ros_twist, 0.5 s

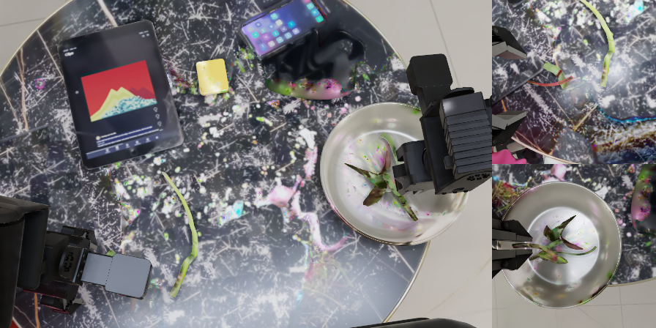R 330 -245 110, 0 0 -100, -1 -100 0, 11. L 267 243 82, 0 0 -100, -95 31 0, 71. Camera 157 17 892, 28 -4 -96, -12 -99 0

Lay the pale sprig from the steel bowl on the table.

right_twist: {linear: {x: -0.061, y: 0.125, z: -0.001}, angular: {x: -0.31, y: -0.05, z: 0.32}}
right_gripper: {position: 0.006}
left_twist: {linear: {x: 0.000, y: 0.000, z: 0.000}, angular: {x: 0.00, y: 0.00, z: 0.00}}
left_gripper: {position: 0.072}
